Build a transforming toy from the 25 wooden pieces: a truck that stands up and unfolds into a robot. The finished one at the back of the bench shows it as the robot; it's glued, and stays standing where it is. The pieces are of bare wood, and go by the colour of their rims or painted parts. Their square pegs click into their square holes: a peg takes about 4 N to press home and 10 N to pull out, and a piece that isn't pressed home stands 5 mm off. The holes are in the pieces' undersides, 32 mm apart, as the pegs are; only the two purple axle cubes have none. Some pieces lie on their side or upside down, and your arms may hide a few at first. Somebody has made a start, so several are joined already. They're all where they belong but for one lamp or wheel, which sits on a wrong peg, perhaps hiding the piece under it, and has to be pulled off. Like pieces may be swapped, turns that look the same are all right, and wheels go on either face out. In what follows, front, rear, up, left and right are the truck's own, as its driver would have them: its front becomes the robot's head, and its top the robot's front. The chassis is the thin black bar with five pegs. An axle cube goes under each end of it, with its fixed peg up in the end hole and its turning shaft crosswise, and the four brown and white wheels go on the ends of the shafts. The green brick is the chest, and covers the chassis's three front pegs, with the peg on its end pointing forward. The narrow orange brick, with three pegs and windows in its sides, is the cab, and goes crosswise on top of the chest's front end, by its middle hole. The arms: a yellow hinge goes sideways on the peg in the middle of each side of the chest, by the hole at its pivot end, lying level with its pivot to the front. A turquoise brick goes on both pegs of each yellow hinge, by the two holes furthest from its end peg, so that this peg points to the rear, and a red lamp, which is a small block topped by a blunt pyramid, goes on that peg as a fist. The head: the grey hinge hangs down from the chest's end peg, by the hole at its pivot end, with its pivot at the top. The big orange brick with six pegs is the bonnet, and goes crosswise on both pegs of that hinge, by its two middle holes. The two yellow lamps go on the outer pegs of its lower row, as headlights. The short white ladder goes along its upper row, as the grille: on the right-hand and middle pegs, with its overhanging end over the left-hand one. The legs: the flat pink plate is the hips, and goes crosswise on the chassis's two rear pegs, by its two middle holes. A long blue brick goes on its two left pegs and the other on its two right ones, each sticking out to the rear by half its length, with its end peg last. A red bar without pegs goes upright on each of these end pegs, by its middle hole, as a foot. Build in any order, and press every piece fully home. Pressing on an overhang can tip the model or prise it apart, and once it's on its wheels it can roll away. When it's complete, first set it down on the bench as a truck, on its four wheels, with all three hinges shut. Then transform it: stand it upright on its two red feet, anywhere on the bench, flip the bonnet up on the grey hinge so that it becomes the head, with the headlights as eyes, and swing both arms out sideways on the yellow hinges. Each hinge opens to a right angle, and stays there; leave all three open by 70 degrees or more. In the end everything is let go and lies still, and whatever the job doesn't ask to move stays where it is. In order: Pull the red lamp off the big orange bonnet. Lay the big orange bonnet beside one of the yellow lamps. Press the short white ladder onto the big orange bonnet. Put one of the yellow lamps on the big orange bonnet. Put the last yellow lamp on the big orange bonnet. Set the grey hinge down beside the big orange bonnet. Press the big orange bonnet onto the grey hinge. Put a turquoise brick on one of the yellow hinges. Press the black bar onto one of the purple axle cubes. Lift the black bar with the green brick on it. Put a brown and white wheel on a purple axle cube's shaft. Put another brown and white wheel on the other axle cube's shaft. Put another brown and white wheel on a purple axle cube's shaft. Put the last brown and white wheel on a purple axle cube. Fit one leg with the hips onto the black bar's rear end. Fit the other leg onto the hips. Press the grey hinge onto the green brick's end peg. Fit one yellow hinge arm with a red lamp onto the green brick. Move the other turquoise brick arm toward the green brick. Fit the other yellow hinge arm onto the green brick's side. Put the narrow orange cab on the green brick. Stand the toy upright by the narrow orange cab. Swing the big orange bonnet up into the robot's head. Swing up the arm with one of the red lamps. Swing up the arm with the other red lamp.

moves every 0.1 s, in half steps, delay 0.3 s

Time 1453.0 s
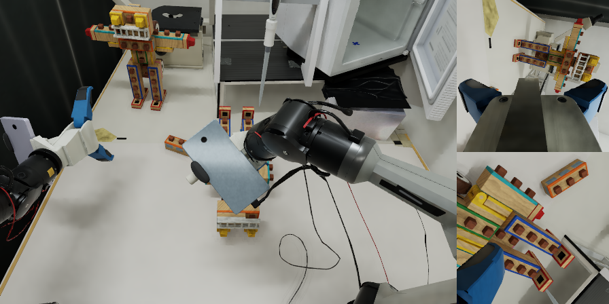C548 R511631363479584550439449561047 L431634392510534594486407535047

R437490527475522540500
R427508537473522537500
R421514545473522537500
R442510536483516526500
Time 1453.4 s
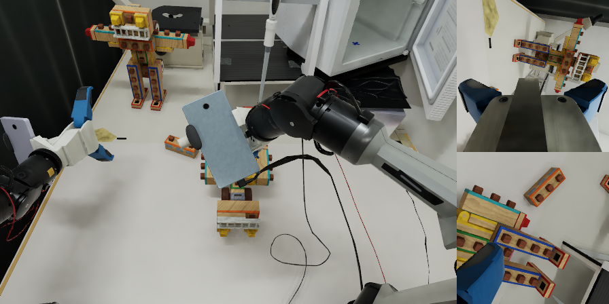C548 R505626365467583545460445573047 L431634392510534594486407535047

R445516540484514525500
R442522546481516525500
R446522548483516524500
R444528552481518525500
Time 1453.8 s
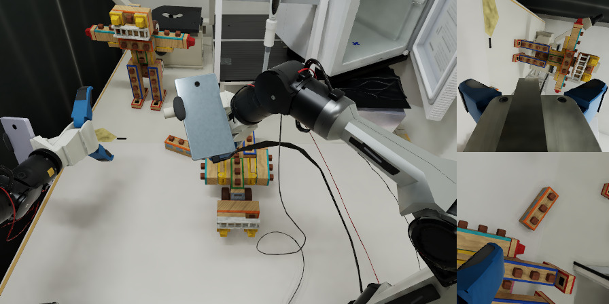C548 R495629370459584537477452584047 L431634392510534594486407535047

R445532556481520525500
R449528555483518524500
R452532558483520524500
R454536561481522525500
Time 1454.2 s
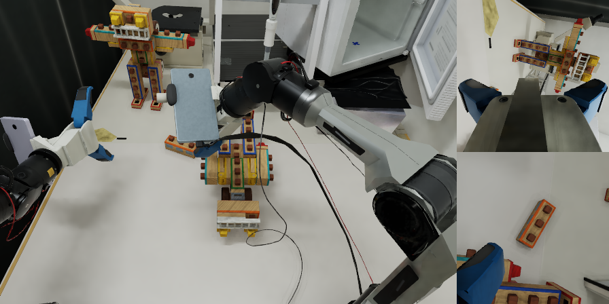C548 R487634376453583531489460591047 L431634392510534594486407535047

R459532558484520525500
R463536562484522525500
R465538568483524526500
R468530563485522522500
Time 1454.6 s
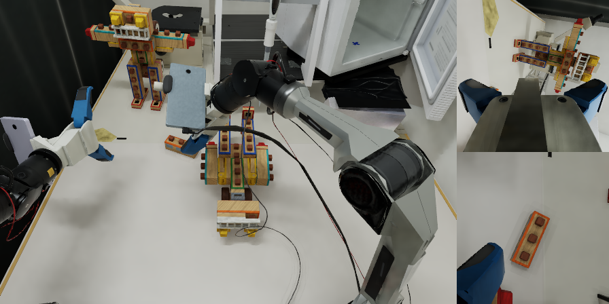C548 R479642384448581527502470595047 L431634392510534594486407535047

R474534564485524522500
R477534564485524522500
R480532562486524521500
R487522548490518516500
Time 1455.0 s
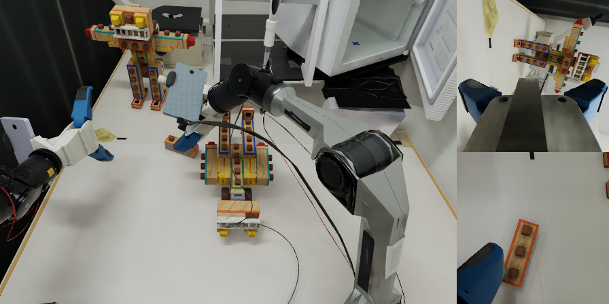C548 R474650393442578524515481597047 L431634392510534594486407535047

R491516540493516513500
R492512539494514512500
R494510538494516512500
R496510534496514511500
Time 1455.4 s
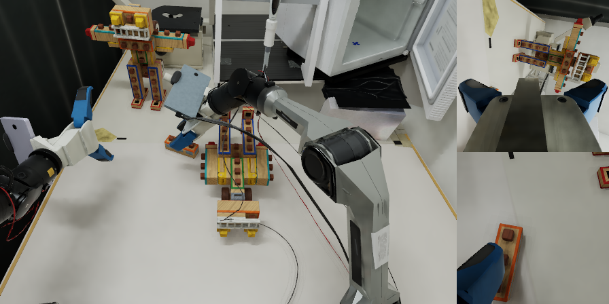C548 R472656400438575524525490596047 L431634392510534594486407535047

R496508531496514511500
R497504528497512510500
R498504530497510510500
R498504530497510510500
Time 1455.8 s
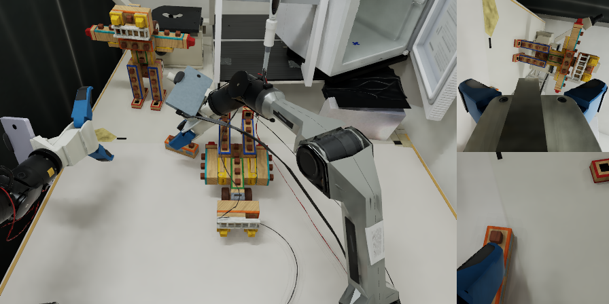C548 R471659403437574524530495595047 L431634392510534594486407535047

R499504528497510510500
R500500523499508506500
R499496518501508504500
R500492516502506503500
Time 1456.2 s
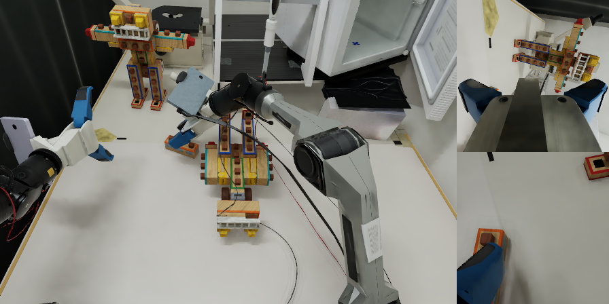C548 R470661405435572525534498594047 L431634392510534594486407535047

R501492514502506503500
R501494512502504503500
R501494512
R500496510
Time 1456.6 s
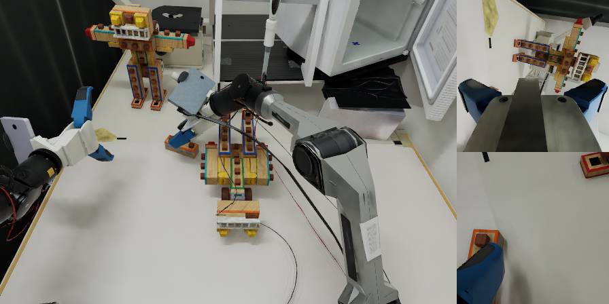C548 R470662406435572525535499594047 L431634392510534594486407535047

R502496506
hold
hold
hold
